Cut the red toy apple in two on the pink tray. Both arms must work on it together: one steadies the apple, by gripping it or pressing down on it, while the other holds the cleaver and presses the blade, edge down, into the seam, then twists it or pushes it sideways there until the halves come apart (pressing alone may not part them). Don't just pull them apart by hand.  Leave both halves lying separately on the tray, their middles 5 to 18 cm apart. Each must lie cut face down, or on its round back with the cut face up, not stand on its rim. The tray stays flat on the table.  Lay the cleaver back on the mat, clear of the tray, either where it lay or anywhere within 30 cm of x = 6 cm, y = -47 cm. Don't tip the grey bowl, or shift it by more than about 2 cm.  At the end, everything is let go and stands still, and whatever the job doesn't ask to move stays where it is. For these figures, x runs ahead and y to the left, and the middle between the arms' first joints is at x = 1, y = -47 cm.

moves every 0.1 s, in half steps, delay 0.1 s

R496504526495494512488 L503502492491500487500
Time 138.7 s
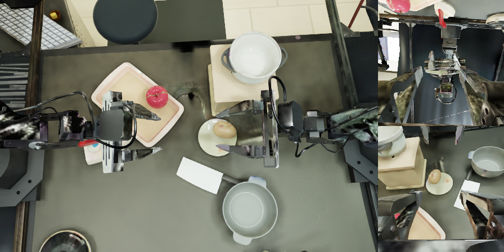C574 R483653292584552515491485599055 L511651290401514499503508400054

R492506550490486523488 L505506484482498473500
R497502570482482529483 L504502476478498466493
R499502574478482528489 L498494474478498466493
R499506570470484526484 L496500472478498466492
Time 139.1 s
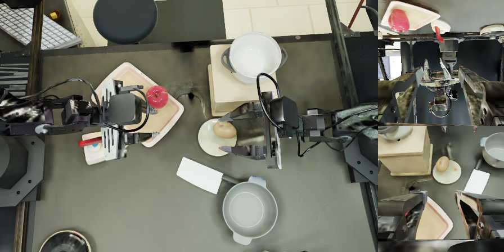C574 R481656301573566517487489598037 L513655288405532497502497400050

R501508568468484524489 L494500469481498464500
R501508564466488520485 L492502469483500465495
R501510562465490515490 L492502469485500465500
R504510558463494511488 L492504467485500463495
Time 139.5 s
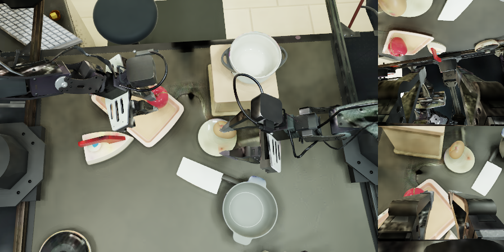C574 R479660312560580509479505598018 L514659285416553493498484401043

R504512556461494509492 L494510469485500461500
R504514548460498505489 L494516471487502461495
R505512542458500501494 L494514473489504461500
R508512535458502497500 L496516472491502461500
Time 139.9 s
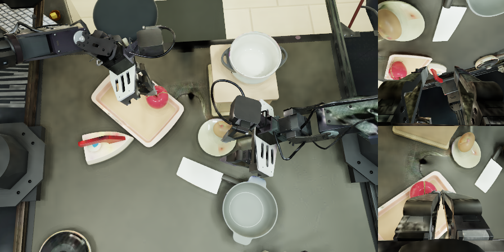C574 R478666321553584490476526594000 L515664281432572489489475404038

R508510531458504495500 L496518476493502461500
R508516525462504493500 L496518476493502459495
R509522521464502493500 L496520476493504459495
R511510515478502492500 L498520476495504460495
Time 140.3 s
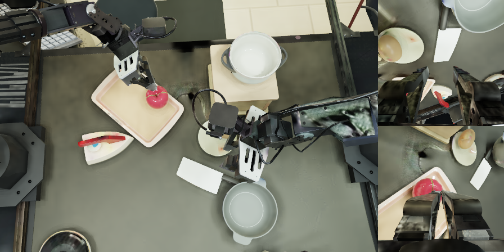C574 R477673325552579468477549584000 L517670278453587487478474406034

R509496509490500493500 L498520476497502460500
R510482507498500494500 L500522478497502460500
R512480507502500494500 L497522480497502462500
R510482507502500494500 L499522480499502460500
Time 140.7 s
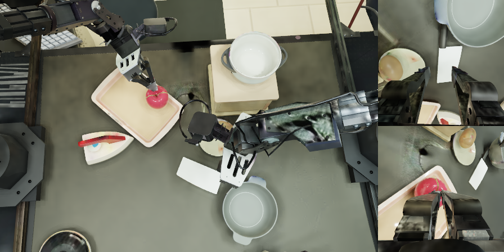C574 R477676326552576462478555580000 L519677275482597486467480408031

R510482505502500494500 L502522478499504460500
R508484505 L503524480501504460500
R504488504 L503524480501502462500
R504490502 L499512484500500476500
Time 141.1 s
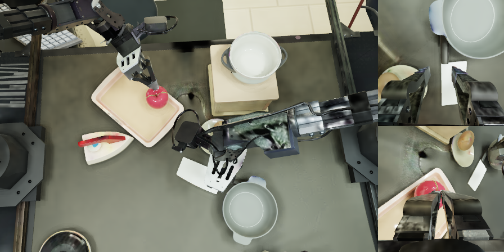C574 R478675327553576462478555580000 L521684274505599486460489409031

R502492502 L497506488501498488500
R502492502 L497506488500498494500
R502494502 L497508488500496494500
L495502488500496496500
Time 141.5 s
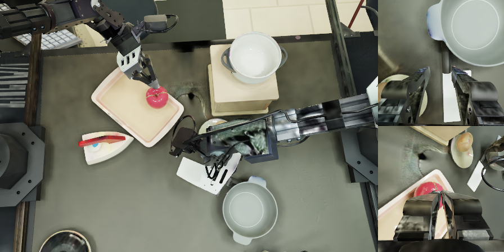C574 R478674327554576463479555581000 L523688273517598486458494409031

L495500490500498498500
L495500490500498498500
L495500490500498498500
L493500489500496498500
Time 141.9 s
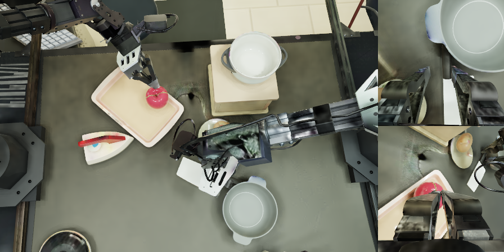C574 R478674327554575463479555581000 L524691272522597486458497409031

L491494489
L489488489
L489486491
L488484493
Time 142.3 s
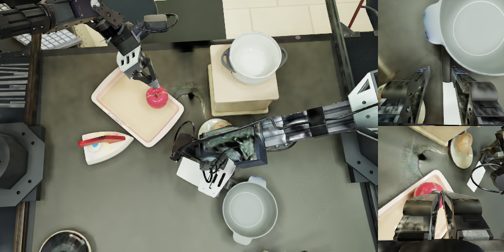C574 R478674327554575463479555581000 L525693272524596487458498409031

L488484493
L489482491
L490486493
L492488495
L494490498
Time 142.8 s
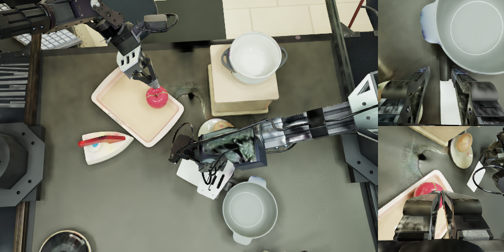C574 R478674327554575463479555581000 L524692271524596487459497409031

L498492500
L498494500
L498496500
hold
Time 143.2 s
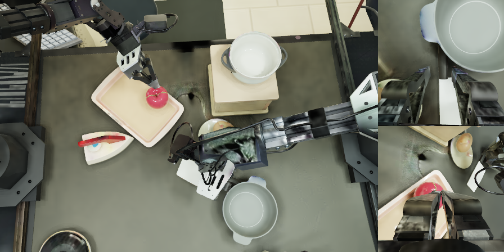C574 R478674327554575463479555581000 L524691271523596487459497409031

hold
L502504500
L506508498
L504514500
L508518501
L512520501
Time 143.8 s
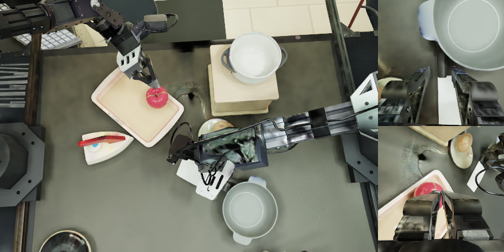C574 R478674327554575463479555581000 L523691270521597487459496409031

L512520501
L514524501
L512522501
L516526501
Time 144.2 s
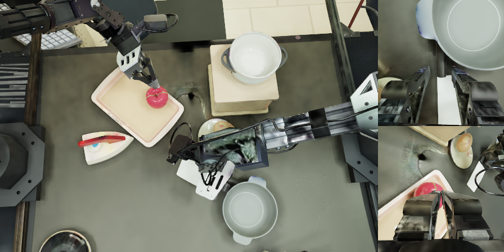C574 R478674327554575463479555581000 L522692270520597487459496409031

L516530503
L516532501500500494500
L516532501500502494500
L516532501500500494500
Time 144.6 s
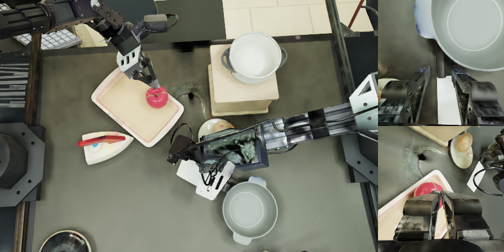C574 R478674327554575463479555581000 L522693270519597487459495409031

L518532501501500492500
L518532501501500492500
L516530501500500494500
L516532501501500492500
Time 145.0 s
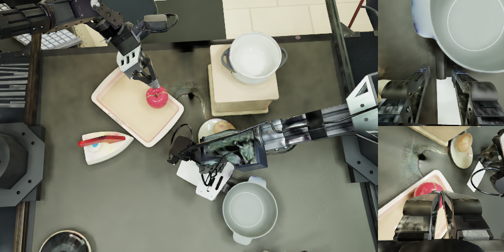C574 R478674327554575463479555581000 L522695270519597487459495409031

L516530503501500492500
L500500500500500500500
hold
L502502500
hold
R500506500 L508500499500500500491
R500512498 L512502501500500500491
R498514498 L516502503500500498495
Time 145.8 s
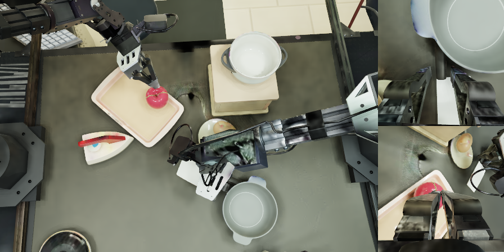C574 R479674327554575463479555581000 L522695270518597487459495409025

R498520496 L516506503500500496477
R496526494 L514506503500500496477
R497528492 L512506501500500496487
R495528492 L512506501500500498487
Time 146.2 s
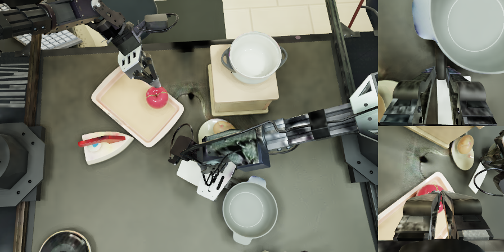C574 R479674328555575464480554582000 L522694270518597487459495409013

R495526490496502504500 L510506501500500498487
R493522491 L506506500
R495520492 L504506500
R495516492 L504506500
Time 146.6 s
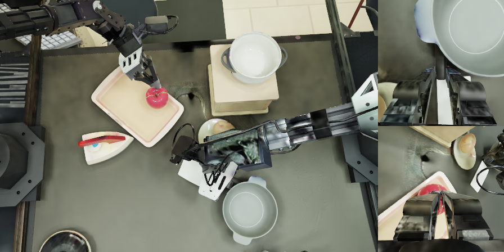C574 R479676328555575464480554582000 L523695270518597487459495409013

R493516491 L502506500
R495514492 L502504500
R493516491 L502504500
R497512492 L502504500
R496508496
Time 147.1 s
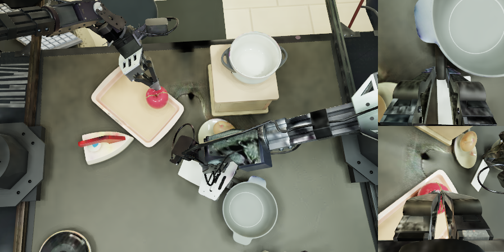C574 R479677327554575463480555581000 L523695270518597487459495409013

R500504498
L502504500
hold
L502504500
L502504500
R498504500 L495498512
R498506500 L488494523
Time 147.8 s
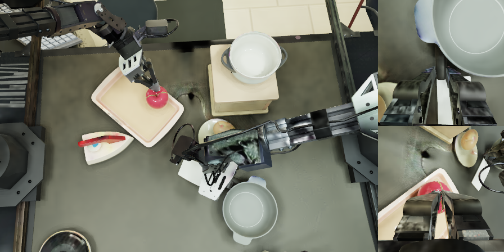C574 R478678327554575462479555581000 L523695270518597487459495409013

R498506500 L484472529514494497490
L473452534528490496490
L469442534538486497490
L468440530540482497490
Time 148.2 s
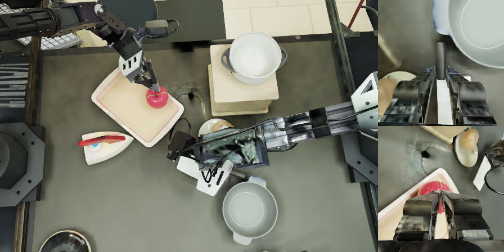C574 R478679327554575462480555581000 L522689276522597501465509407013

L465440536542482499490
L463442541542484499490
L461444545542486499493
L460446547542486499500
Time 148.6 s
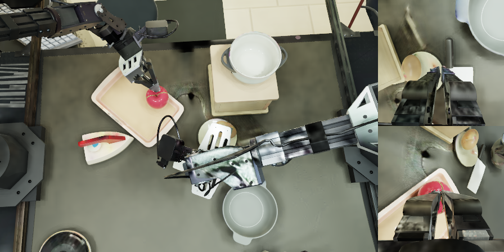C574 R478679327554575462480555581000 L518681282524594524476529407000

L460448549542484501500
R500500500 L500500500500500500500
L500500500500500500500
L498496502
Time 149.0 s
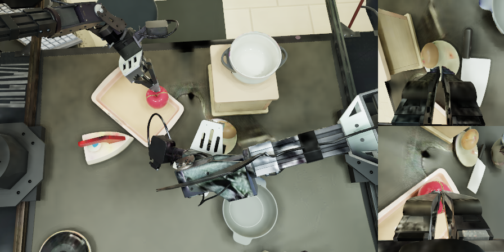C574 R478679327554575462480555581000 L516677287524589538483542411000

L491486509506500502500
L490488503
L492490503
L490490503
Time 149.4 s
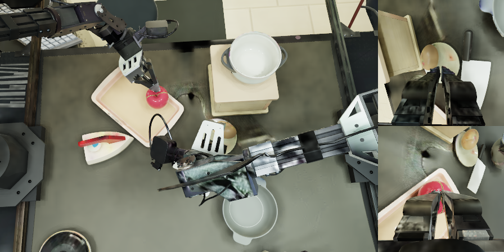C574 R478679327554575462479555581000 L516677287525589539483543411000

L496490494491500517514
L503492484480500529509
L511498481473500536513
L515506481471500536507
L515518485469502536512
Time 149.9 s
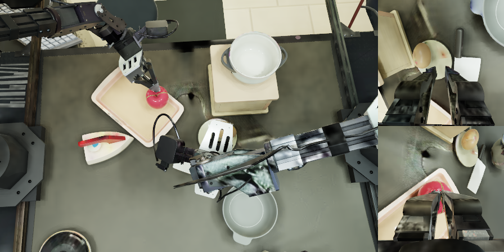C574 R478679327554575462479555581000 L517677284510595529480530407013

L513526487469502536509
L513536489469502534509
L511538491474502530506
L508530497478502524500
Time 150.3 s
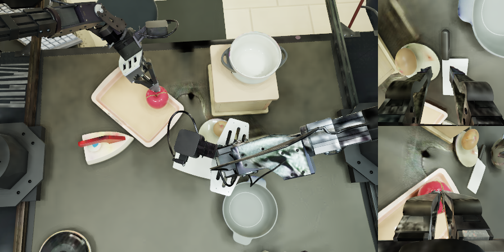C574 R478679327554575462479555581000 L518682281489599512475509403025

L506526498487502515500
L506524500493504508500
L508524501
L508524501496502502500
